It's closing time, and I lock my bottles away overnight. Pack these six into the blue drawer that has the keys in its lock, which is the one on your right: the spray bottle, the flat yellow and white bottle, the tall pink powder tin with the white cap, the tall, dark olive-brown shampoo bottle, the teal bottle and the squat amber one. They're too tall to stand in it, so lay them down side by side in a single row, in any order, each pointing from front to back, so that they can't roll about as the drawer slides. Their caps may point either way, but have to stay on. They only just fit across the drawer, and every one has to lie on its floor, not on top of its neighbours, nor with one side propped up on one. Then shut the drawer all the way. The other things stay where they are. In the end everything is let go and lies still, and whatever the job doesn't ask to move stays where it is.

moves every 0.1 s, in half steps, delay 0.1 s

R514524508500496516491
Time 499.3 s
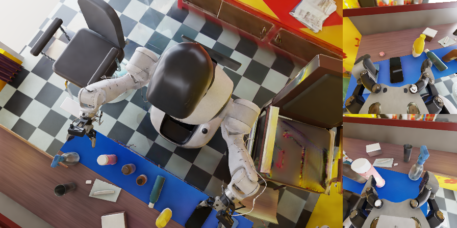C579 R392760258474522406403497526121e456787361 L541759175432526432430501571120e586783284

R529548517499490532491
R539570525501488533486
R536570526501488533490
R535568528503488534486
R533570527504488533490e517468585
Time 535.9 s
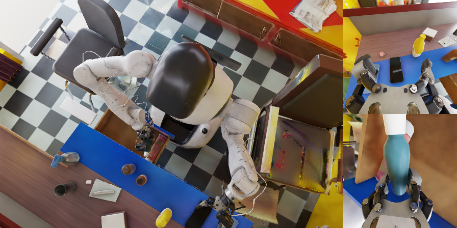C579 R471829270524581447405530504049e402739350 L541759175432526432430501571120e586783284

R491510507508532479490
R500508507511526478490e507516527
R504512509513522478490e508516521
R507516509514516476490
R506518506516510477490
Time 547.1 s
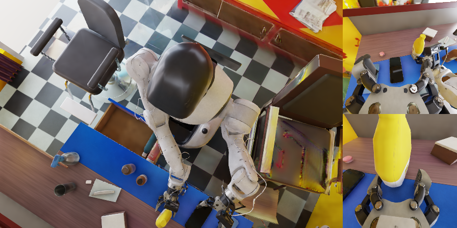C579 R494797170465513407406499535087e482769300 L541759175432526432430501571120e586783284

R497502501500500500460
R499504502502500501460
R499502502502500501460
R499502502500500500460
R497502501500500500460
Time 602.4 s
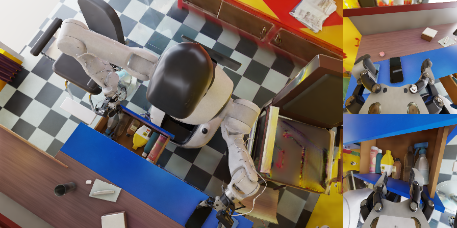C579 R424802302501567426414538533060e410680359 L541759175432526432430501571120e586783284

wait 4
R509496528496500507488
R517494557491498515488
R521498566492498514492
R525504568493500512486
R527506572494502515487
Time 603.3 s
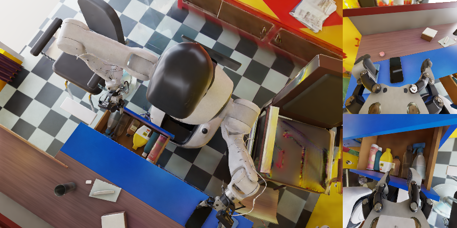C579 R426800311496561421409531529046e409682361 L541759175432526432430501571120e586783284

R525506559497502510492
R526518555496502511486
R526528557494500518487
R525528548496502511492
R520542537496502511486
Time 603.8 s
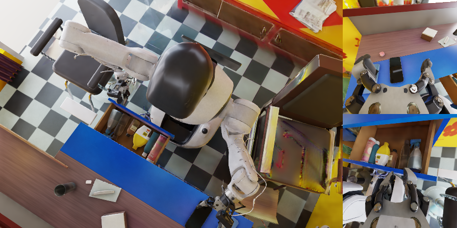C579 R431804324487555417406519527025e405694368 L541759175432526432430501571120e586783284

R517556534492502518487
R516548528495502513492
R509548517494500510486
R502552508492500514488
R501552505493502512495
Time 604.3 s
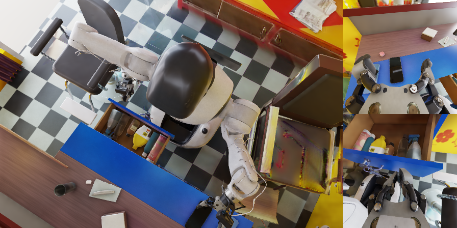C579 R433815330480547414404508527002e405711379 L541759175432526432430501571120e586783284

R503532502496500507500
R499524497496500507500
R497524493496500507500
R499524495494500506500
R498520496494500506500
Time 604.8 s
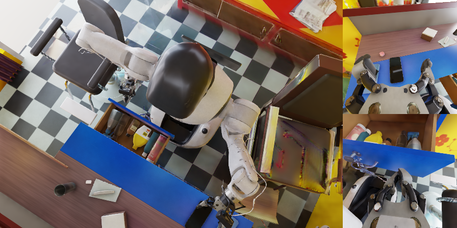C579 R433823330476542413404502527000e408722385 L541759175432526432430501571120e586783284

R498516496
R499514495498500503500
R500514496497500505500
R500514496
R499512497498500503500
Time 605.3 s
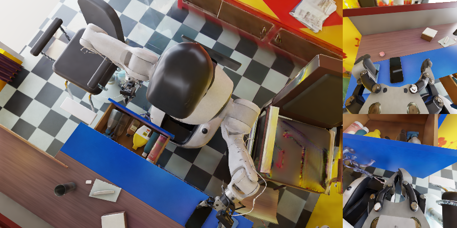C579 R432827329475539412404499527000e410728387 L541759175432526432430501571120e586783284

R499506497
hold
hold
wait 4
R494500487
R487500476
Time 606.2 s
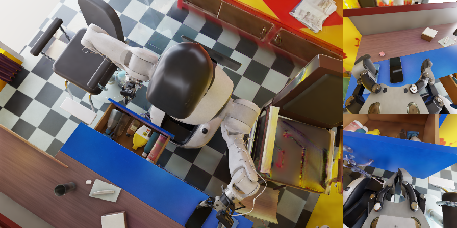C579 R432829329474539411404498527000e411729388 L541759175432526432430501571120e586783284

R485496470
R487496476
R487496476
R482496471
R474494457
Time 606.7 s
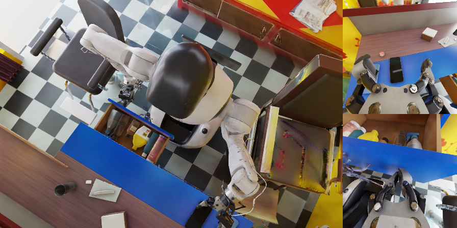C579 R429829323475539412404498527000e410729387 L541759175432526432430501571120e586783284

R470494449
R462492438
R459492432
R471490450
R471490450
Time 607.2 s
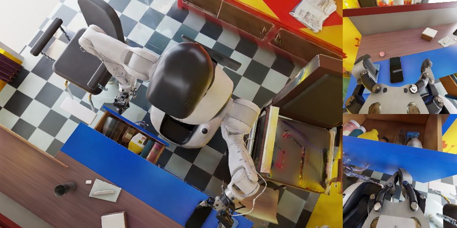C579 R422829311475539412404498527000e410728386 L541759175432526432430501571120e586783284

R467496446
R466492443
R462488438
R463492436
R465492442
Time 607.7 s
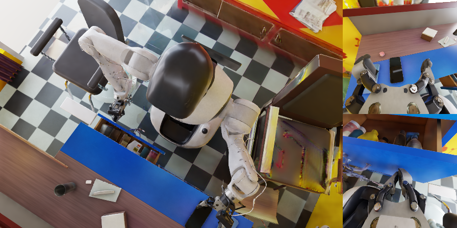C579 R415829299475540412404498527000e409729385 L541759175432526432430501571120e586783284

R464490439
R463494436
R465490442
R467490446
R472494453
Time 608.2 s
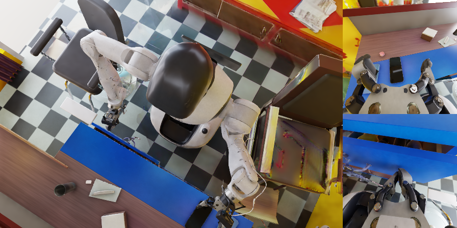C579 R407828285475539412404498527000e410734384 L541759175432526432430501571120e586783284

R474492457
R481492470
R485492475
R487494478
R487494478
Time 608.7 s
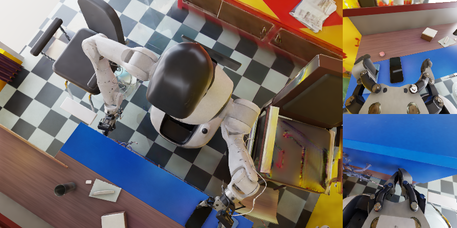C579 R402828278475539412404498527000e410738383 L541759175432526432430501571120e586783284

R489496479
R490494482
R493494489
R493496489
R492496486
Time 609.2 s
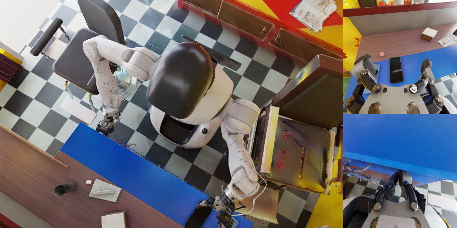C579 R400828274475539412404498527000e411740382 L541759175432526432430501571120e586783284

R492496486
R496496491
R499496495
R498494496
R498494496
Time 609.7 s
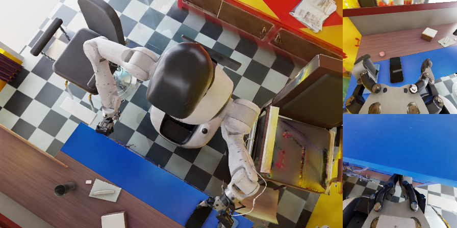C579 R400828273475539412404498527000e411740382 L541759175432526432430501571120e586783284

R498494496
R498494496
R498494496
R498494496
R498494496
R498494496
R498494496
R498494496
R498494496
R513492522
R527490549
R529502552
R534502557507498497514
R535484558504498498508
R536484561504498498505
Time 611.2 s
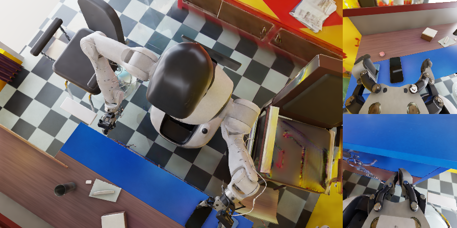C579 R404823281474537411404498527005e409733383 L541759175432526432430501571120e586783284

R525498540
R522468534504500498540
R522428537503500499540
R519450527504498500533
R511492516505498499514
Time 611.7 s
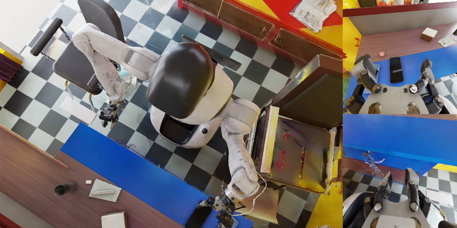C579 R409812289474536410404498527040e407718382 L541759175432526432430501571120e586783284

R505508512
R506508510
R506508510
R506508510
R503506507
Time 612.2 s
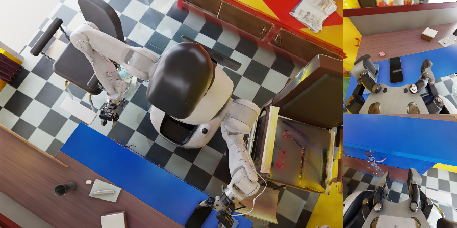C579 R410812290475538411404498527049e406715382 L541759175432526432430501571120e586783284

hold
hold
hold
hold
hold
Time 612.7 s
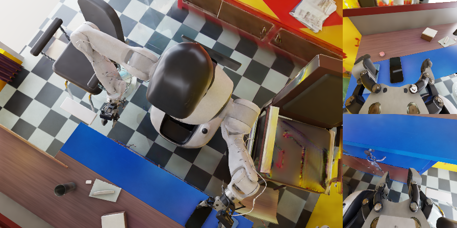C579 R410812291475538411404498527049e406715382 L541759175432526432430501571120e586783284

hold
hold
hold
hold
hold
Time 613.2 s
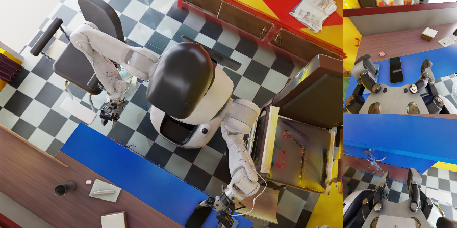C579 R410812291475538411404498527049e406715382 L541759175432526432430501571120e586783284

hold
hold
hold
hold
hold
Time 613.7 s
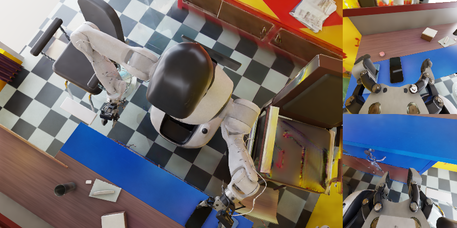C579 R410812291475538411404498527049e406715382 L541759175432526432430501571120e586783284

done
